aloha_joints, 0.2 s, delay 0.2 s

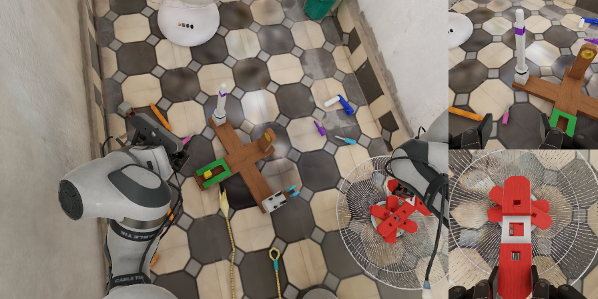R joints -15 -7 -18 -138 -18 120 104, 323 -485 212, -29 -10 -95, -78 61 17, 40. L joints 13 -6 -13 -139 -67 145 102, 563 133 271, 45 -51 -73, -75 -66 0, 60. Camera 308 115 1003, 27 -14 -95, -21 -97 8
[0.219, -0.113, -0.225, -2.434, -1.176, 2.530, 1.775, 0.67, -0.255, -0.118, -0.322, -2.417, -0.318, 2.086, 1.820, 0.45]

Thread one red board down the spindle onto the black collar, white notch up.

[0.219, -0.113, -0.225, -2.434, -1.176, 2.530, 1.775, 0.67, -0.182, -0.232, -0.295, -2.405, -0.231, 2.028, 1.534, 0.01]
